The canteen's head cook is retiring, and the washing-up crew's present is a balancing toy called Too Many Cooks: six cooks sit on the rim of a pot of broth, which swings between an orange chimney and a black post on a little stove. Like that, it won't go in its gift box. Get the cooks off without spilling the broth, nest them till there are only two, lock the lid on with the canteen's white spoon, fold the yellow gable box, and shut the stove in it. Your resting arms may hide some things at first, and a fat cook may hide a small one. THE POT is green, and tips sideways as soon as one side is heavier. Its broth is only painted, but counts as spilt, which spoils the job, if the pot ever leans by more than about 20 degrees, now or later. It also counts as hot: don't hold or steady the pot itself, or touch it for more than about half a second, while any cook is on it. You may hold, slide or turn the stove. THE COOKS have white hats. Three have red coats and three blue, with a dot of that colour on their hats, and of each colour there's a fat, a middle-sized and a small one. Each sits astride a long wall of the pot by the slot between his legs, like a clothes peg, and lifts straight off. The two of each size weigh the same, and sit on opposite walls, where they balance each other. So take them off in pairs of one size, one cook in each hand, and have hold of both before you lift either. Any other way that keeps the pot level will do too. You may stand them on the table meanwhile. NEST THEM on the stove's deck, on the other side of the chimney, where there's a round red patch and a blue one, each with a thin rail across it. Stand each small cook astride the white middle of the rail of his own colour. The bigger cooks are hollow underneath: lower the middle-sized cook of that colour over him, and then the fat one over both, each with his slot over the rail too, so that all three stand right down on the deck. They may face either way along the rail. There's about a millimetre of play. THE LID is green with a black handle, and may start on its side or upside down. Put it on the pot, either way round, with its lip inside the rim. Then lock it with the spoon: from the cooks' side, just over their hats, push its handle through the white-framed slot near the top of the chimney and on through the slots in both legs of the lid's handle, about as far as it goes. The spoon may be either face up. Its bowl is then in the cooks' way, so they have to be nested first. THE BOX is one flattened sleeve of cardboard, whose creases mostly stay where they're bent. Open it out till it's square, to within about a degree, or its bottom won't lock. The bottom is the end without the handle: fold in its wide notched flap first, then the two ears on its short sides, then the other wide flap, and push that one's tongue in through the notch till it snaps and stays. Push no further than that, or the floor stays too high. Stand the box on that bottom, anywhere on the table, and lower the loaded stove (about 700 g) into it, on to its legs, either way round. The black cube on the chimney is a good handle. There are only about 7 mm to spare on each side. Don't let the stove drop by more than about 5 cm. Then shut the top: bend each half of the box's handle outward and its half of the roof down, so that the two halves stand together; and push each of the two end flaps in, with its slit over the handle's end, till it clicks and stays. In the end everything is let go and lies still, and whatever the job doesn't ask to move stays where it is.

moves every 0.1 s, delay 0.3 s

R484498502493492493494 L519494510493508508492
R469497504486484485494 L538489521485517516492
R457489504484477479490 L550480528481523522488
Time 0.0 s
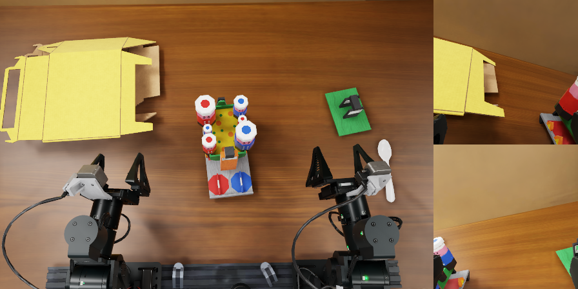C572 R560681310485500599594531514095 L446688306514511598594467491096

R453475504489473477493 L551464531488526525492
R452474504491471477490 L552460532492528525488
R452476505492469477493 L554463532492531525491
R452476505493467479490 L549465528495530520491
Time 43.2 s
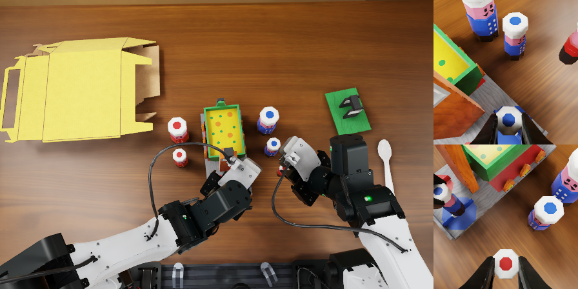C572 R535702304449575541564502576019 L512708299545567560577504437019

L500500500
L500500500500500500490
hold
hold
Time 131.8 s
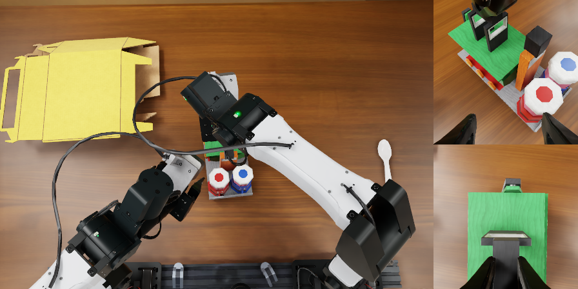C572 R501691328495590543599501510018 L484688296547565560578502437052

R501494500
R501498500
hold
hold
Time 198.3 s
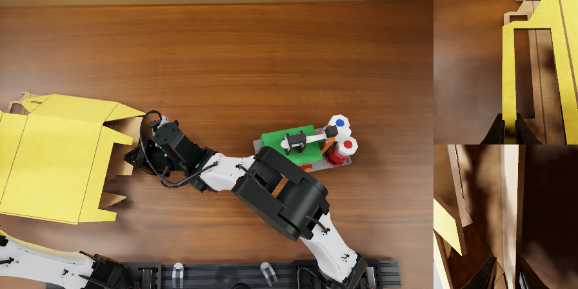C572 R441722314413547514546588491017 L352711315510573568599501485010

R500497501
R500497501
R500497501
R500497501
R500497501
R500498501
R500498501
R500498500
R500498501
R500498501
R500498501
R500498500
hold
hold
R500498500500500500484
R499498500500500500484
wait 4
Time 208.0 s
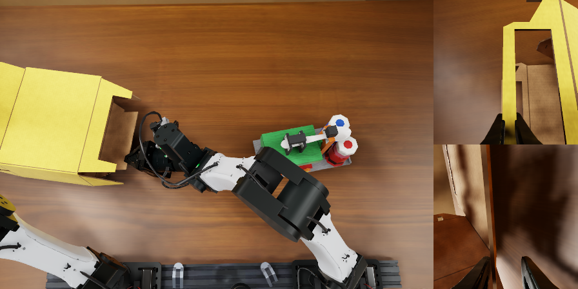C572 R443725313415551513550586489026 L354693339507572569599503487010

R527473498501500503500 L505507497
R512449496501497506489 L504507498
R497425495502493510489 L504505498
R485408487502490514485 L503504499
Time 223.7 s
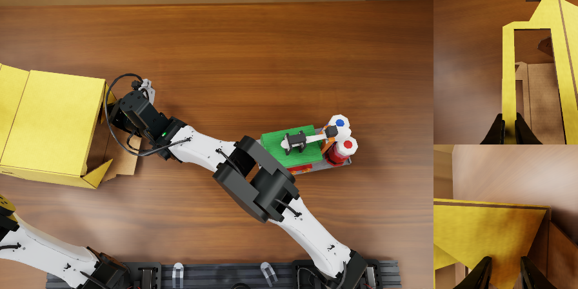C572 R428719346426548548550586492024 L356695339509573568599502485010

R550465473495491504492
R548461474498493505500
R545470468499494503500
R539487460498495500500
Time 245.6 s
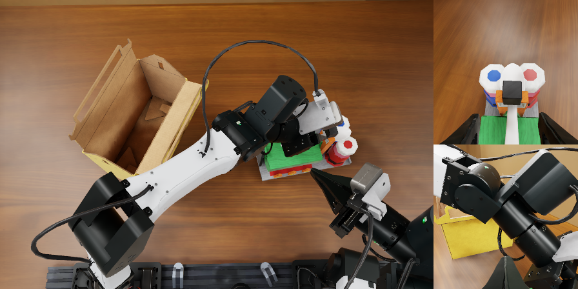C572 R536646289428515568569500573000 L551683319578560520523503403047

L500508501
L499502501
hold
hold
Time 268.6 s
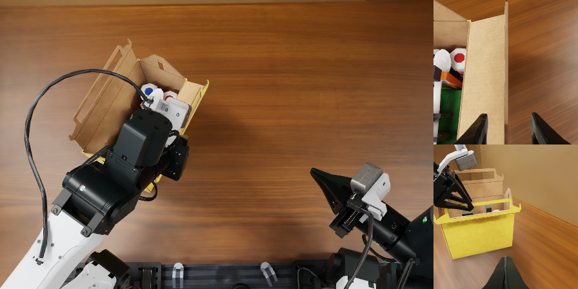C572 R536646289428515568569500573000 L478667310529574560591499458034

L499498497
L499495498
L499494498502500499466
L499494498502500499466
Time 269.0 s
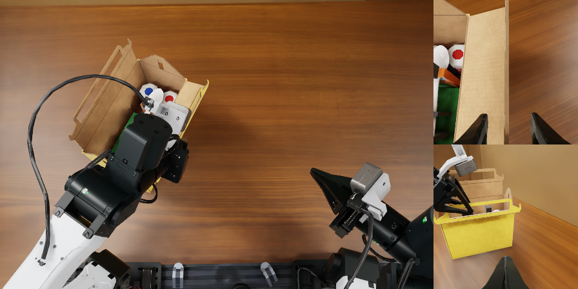C572 R536646289428515568569500573000 L478670309528574560591499458034

L499494498502500499490
L500495498
L500495498
L500496498
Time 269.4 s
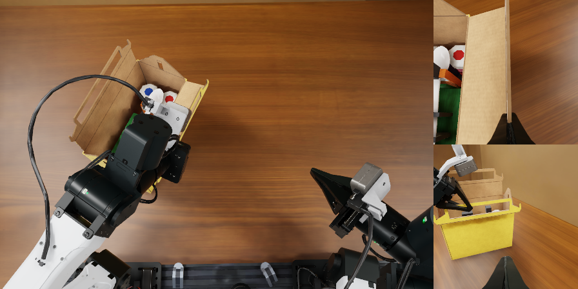C572 R536646289428515568569500573000 L478670309528574561591500458003

L500498499
L501499499
hold
hold
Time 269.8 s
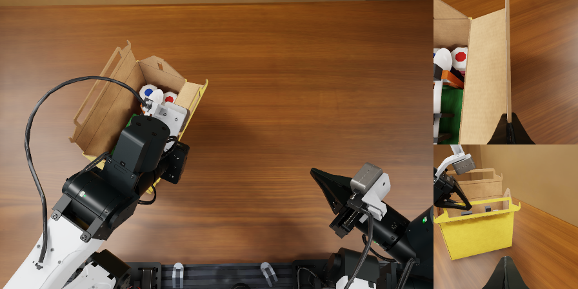C572 R536646289428515568569500573000 L477669309529573562591500458003

L494490506500499500498
L487479512500498500498
L482473514
L479474516
L477480517
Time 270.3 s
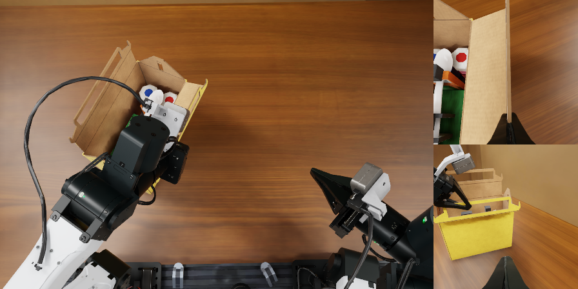C572 R536646289428515568569500573000 L477668309529573562591500458003

L475483518
L474488518501501502498
L473491518502502502498
L474501516501503502498
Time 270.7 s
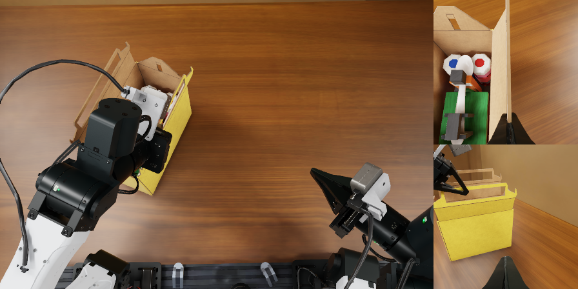C572 R536646289428515568569500573000 L468661313528573562592499461003

L473509515499503503498
L474515514499503503498
L475520514499503503498
L479524513499503503498
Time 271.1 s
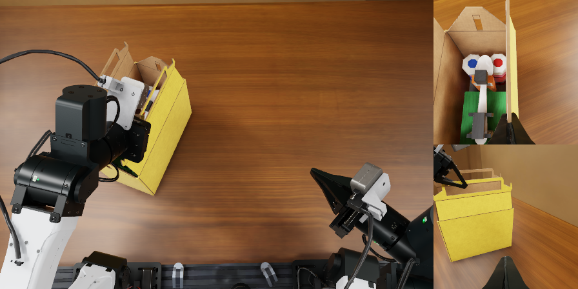C572 R536646289428515568569500573000 L460661316527574562592498462003

L481524512500502503498
L485521510500501503498
L488516508499501503498
L494508505500502502498
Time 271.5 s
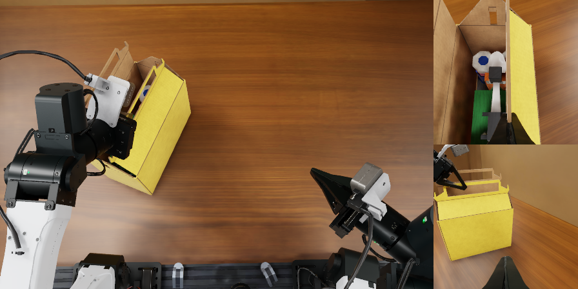C572 R536646289428515568569500573000 L454666319528574562592498461003

L499502503501503502498
L499502503501503502498
L499502503501503502498
L498502503501503502498
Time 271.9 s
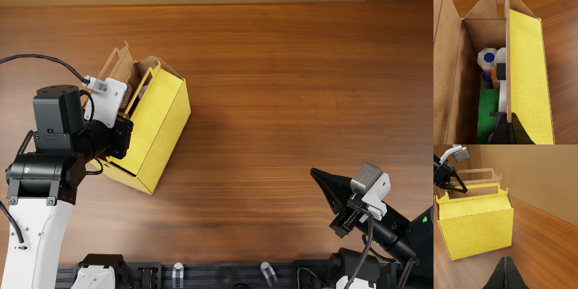C572 R536646289428515568569500573000 L453668320528574562592499461003

L498502503501503502498
L498502503501503502498
L499502503501503502498
L499502502
L500502502
L500502501
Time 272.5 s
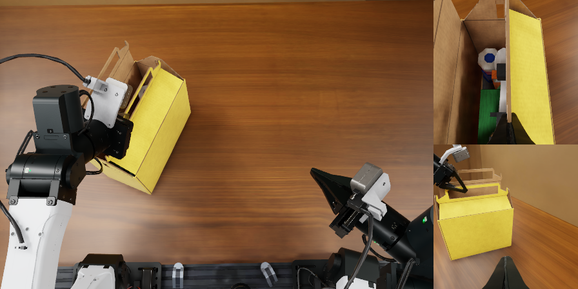C572 R536646289428515568569500573000 L453668320527573562591501459003

L501502501
L501502501
L501502501
L501502500
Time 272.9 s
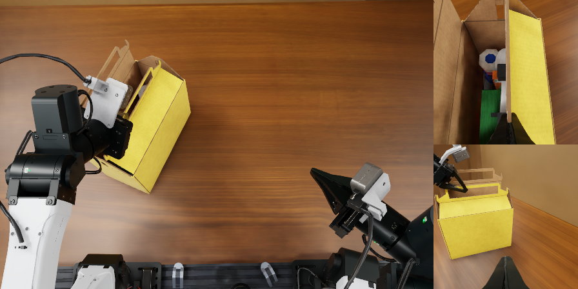C572 R536646289428515568569500573000 L452668320528573562591502458003

hold
hold
hold
L501501500499499499528
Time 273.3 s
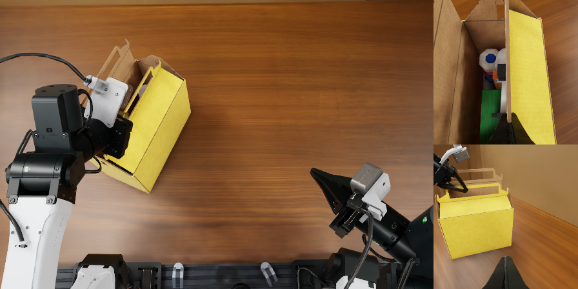C572 R536646289428515568569500573000 L452668320527573562590502457003

L501501500499499499528
L497480501500499499520
L494457503502499500500
L487440509505499501500
L481435513507500501500
L475452513506501502500
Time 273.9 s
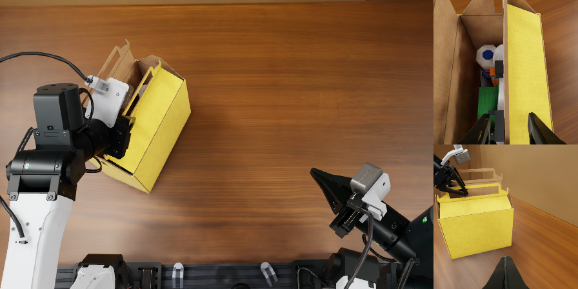C572 R536646289428515568569500573000 L452667320528576558591499458032

L471465515505502503500
L473480513504503503500
L477487512504503503500
L485490507504503503500
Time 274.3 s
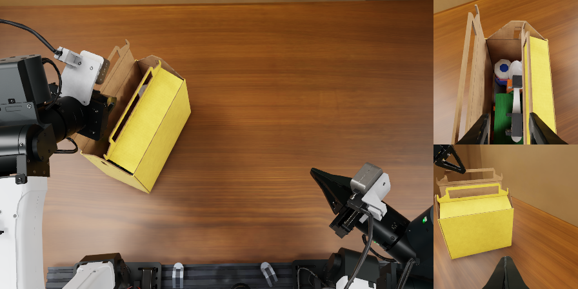C572 R536646289428515568569500573000 L444653324527574561592499461032

L490489504504503502500
L495491501503503502500
L497495499502502501500
L499494499
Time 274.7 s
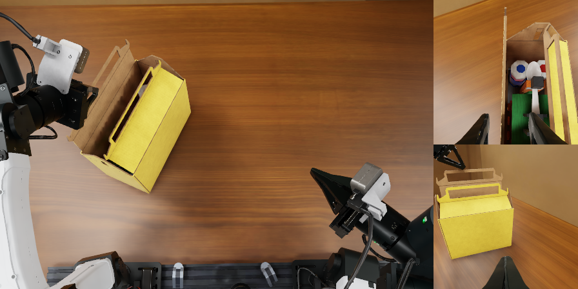C572 R536646289428515568569500573000 L438653328527575561592500460032

L498494499
L498494499
L498495499
L498495499
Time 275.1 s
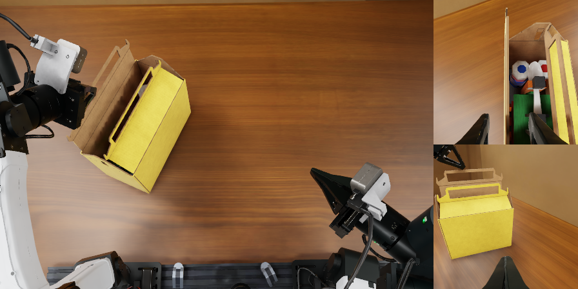C572 R536646289428515568569500573000 L437653328528574561591500458032

L498495499
L499495499
L499495499
L499494500
L499494500
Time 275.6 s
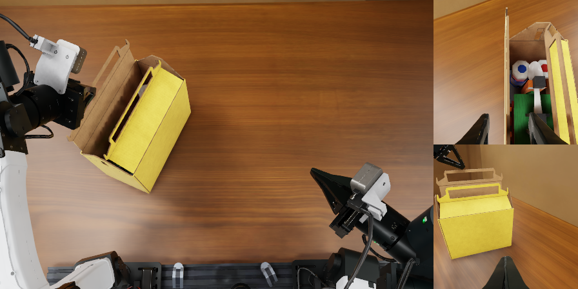C572 R536646289428515568569500573000 L437653328528574561591500458032

L500495500
L500498500
hold
hold
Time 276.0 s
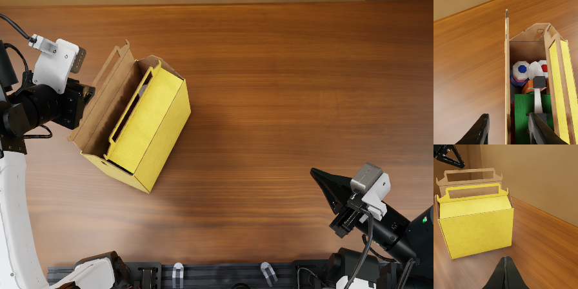C572 R536646289428515568569500573000 L437652328528574561591501458032

L500504499
L501509499
L501514498500499501500
L502518495
L502518495
L502517496498498500500
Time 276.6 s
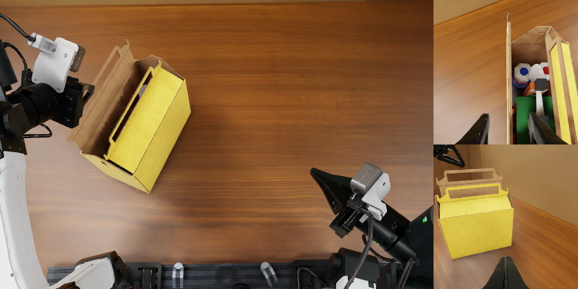C572 R536646289428515568569500573000 L437653328527573563591502458032

L501518496497498500500
L501518495497498500500
L502516495498498500500
L502512496
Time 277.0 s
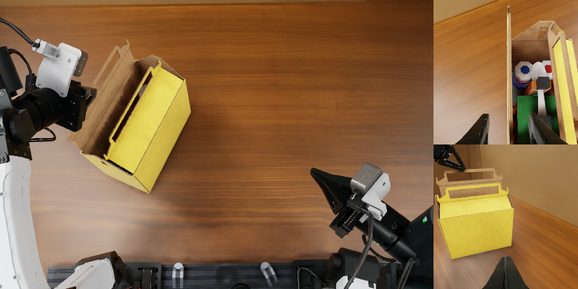C572 R536646289428515568569500573000 L437656328527573563591502458032

L502510496
L502509496498499500468
L502509496498499500468
L502509496498499500490
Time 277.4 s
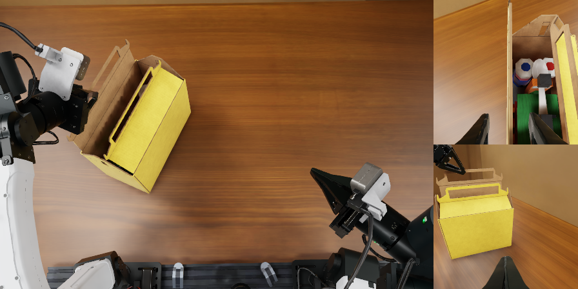C572 R536646289428515568569500573000 L437658328526573563591502459032

L502509496
L502509497
L501508498497499500500
L500508498497498500499
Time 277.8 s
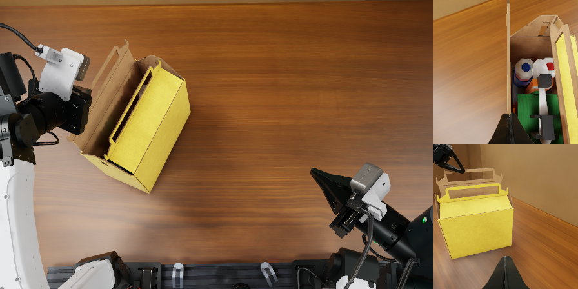C572 R536646289428515568569500573000 L437658328526573563591503459003

L499508499497498500499
L499507499497499500499
L498507500497499500499
L498507500497499500499
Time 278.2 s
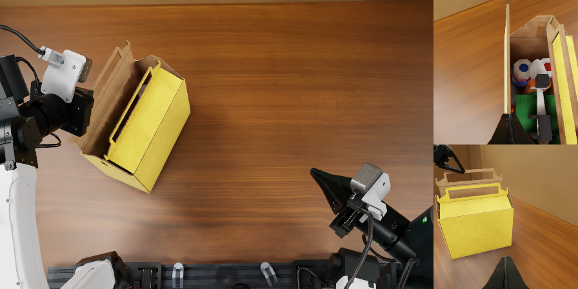C572 R536646289428515568569500573000 L438658327527572564591503459003

L498507500
L498507500
L498506500
L507509496
L516511492
L521517490
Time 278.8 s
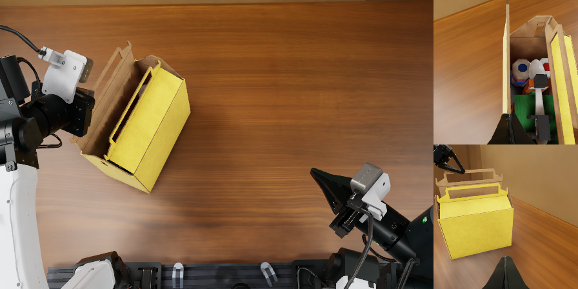C572 R536646289428515568569500573000 L438658327527572564591503459003

L519520490
L513520493
L509517495501498502499
L504510497502498502499
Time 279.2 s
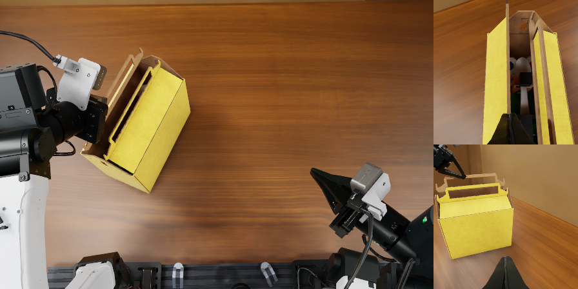C572 R536646289428515568569500573000 L445661324529573562591499458003

L502504498502498502499
L499497499502498502499
L498494500503498502499
L498492500503499501499
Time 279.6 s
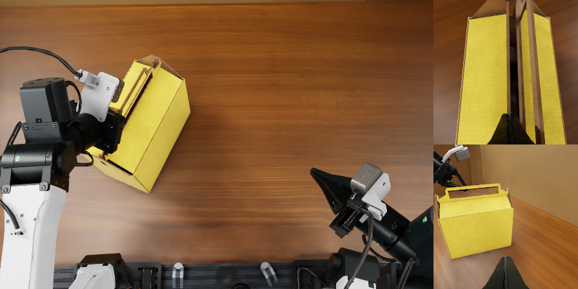C572 R536646289428515568569500573000 L449669322529575560591499458003

L498492500503499501499
L498491501503499501499
L498492500503499501499
L498492501503499501499
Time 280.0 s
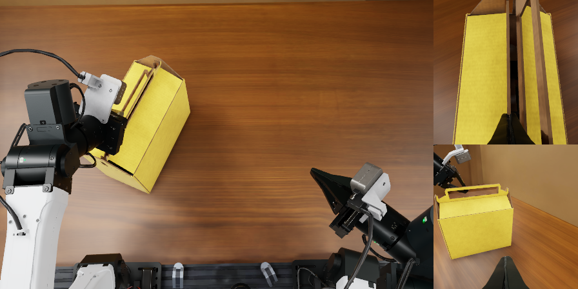C572 R536646289428515568569500573000 L449670322528575560591499459003

L498492501503499501499
L499493501
L499493501
L500494501
L500495501
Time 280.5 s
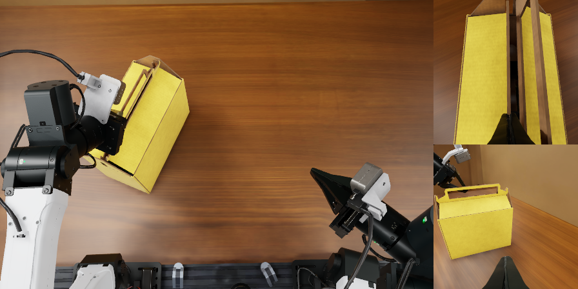C572 R536646289428515568569500573000 L449670321526575561592500460003

L500495501
L501495501
L501496502
L501496502
L501496501
L501496501
L501496501
L501496501
L501496501
L500497501
L500498501
hold
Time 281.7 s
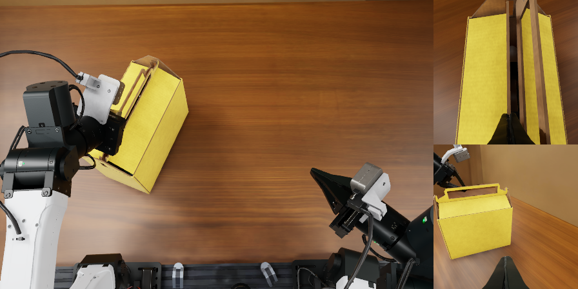C572 R536646289428515568569500573000 L449669321526574562592501460003

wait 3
R488512521498494500500 L501500501500501500514
R477524541495489500500 L501500501500501500513
R472536556488488500500 L501490504497500501511
R475539563486493499500 L501484506493499502500
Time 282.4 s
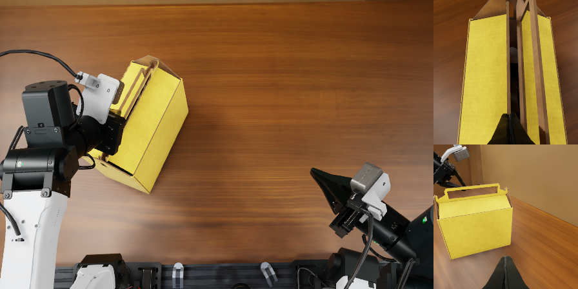C572 R535644289426513566566495575000 L449668322525574562592502460005

R475526559493492498500 L501479508491498503500
R474516555497491498500 L503482507490498503500
R473512554499489498500 L502493504492498502500
R471505553502487498500 L501501503495498501500
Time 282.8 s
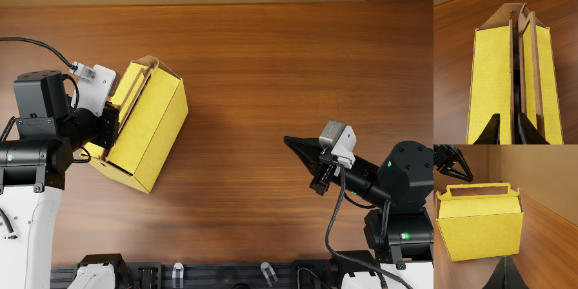C572 R525654310416518552553502585000 L448660323524576561592503461016

R469503550504485499500 L504516501490499502535
R468504549504483500500 L507525502485499503535
R466505547504482500500 L507539502484499503518
R464505546504482500500 L504549499485498503500
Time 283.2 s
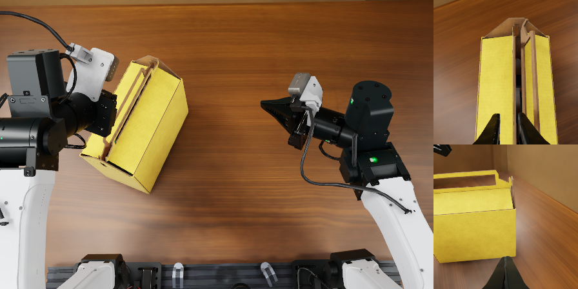C572 R516662330412524541544507590000 L448656324521579558592503462035

R461504538505482500500 L502549495489498503500
R459505532505483500500 L502551492491499502500
R457506524505484501500 L502544492492499502500
R456507520504485501500 L502538490493500501500
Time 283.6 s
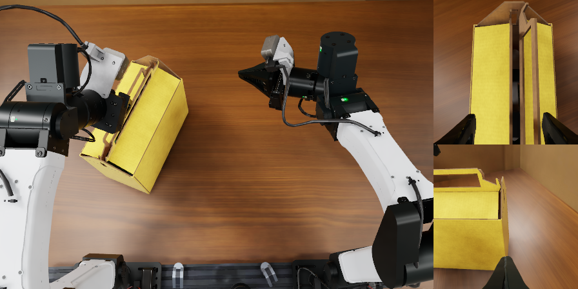C572 R507667346408525528531508595000 L450663326519584551592502462052

R454509516502485501500 L502531491495500500496
R452510515502485500500 L502531490495500500500
R457508511503487501500 L502525490495500500500
R463506509504489501500 L502520489494500500500
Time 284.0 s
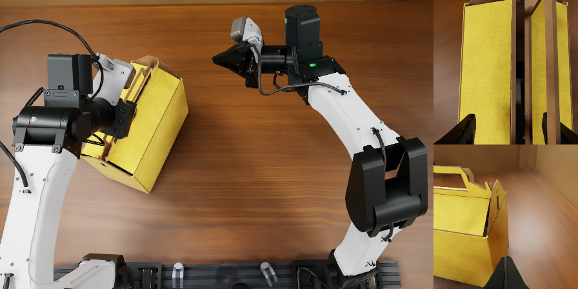C572 R491673357404527513515507599000 L450673326517586548593503462051

R473503505503491502500 L502517490494500500500
R480500504503493502500 L502516491495500500500
R486499502502494502500 L502516491495500500500
R489498500501495501500 L502516490495500500500
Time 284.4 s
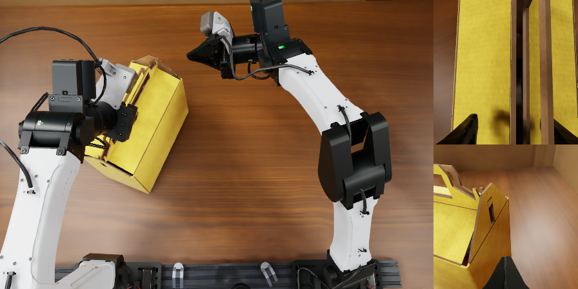C572 R480677361404528504506507600000 L450676326517586548593503462049

R497493501502497502500 L502513492495500500500
R504487503504499503500 L502508495497500500500
R504487503503499503500 L501505497
R502488501503498502500 L500504497
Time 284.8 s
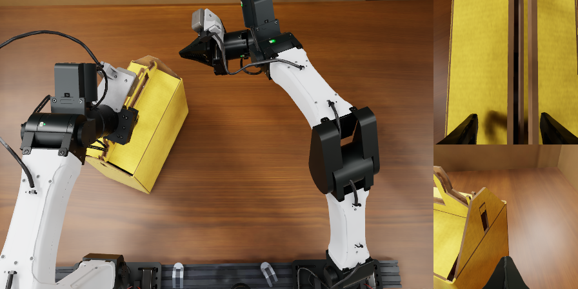C572 R477677363404528501503507600000 L450678325517587546592502462049

R501489500502498502500 L500503498
R501489500503498502500 L500502499
R501490500502498502500
R501491500502498502500
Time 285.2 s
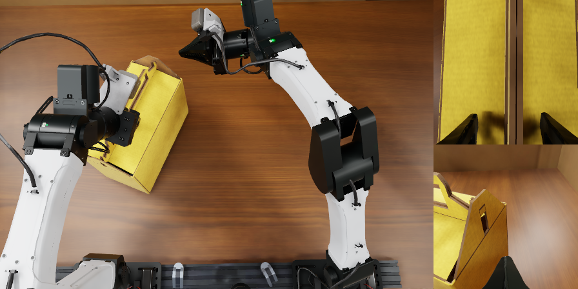C572 R476677363404528501502505600000 L450679324517588545592501462049

R501492501
R502496501
hold
hold
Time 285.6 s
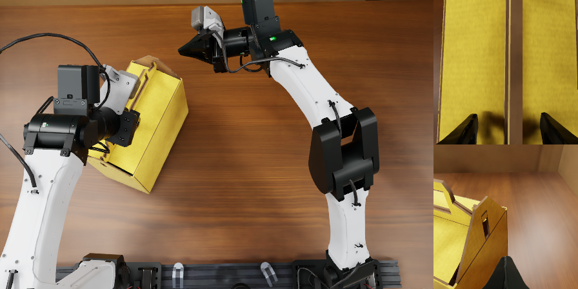C572 R476674363403526500501504600000 L450679324517588545593501462049

hold
R500502500
R500502500
R500502500
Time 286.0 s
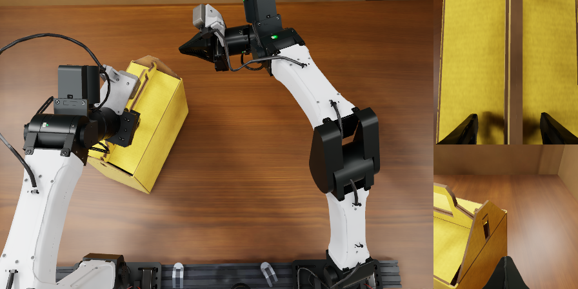C572 R477674363403526499500503600000 L450679324517588545593501462049

R499502500
R500502500
hold
R500502500
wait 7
R497502499 L500503499500500500491
R494502499 L500506498500500500491
R492503498 L500507498500499501488
R491503497 L500505500501499501492
R490504497 L500502500
R488506496
